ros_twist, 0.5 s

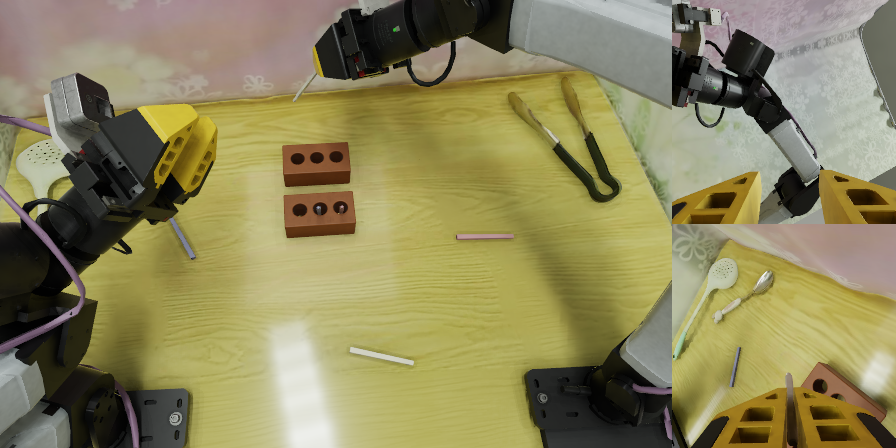R 376 29 204, 24 73 -64, 59 -63 -51, 3. L 203 143 316, 50 -78 38, -36 21 91, 30. Camera -44 45 634, 43 -4 -90, -5 -100 2

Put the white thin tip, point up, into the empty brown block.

right_twist: {linear: {x: -0.022, y: 0.009, z: -0.042}, angular: {x: -0.62, y: -0.28, z: 0.87}}
right_gripper: {position: 0.000}
left_twist: {linear: {x: -0.002, y: -0.001, z: 0.001}, angular: {x: 0.01, y: -0.02, z: 0.00}}
left_gripper: {position: 0.030}
